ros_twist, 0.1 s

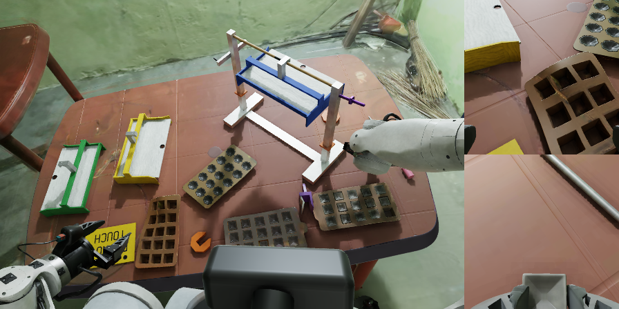R 514 -238 44, 47 -19 -86, -37 -93 0, 23. L 248 415 125, 75 -29 -59, -36 -93 1, 82. Camera -4 -11 851, 54 17 -82, 9 -99 -14

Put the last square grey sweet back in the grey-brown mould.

right_twist: {linear: {x: 0.007, y: -0.003, z: 0.013}, angular: {x: 0.00, y: 0.00, z: 0.00}}
right_gripper: {position: 0.000}
left_twist: {linear: {x: 0.000, y: 0.000, z: 0.000}, angular: {x: 0.00, y: 0.00, z: 0.00}}
left_gripper: {position: 0.082}
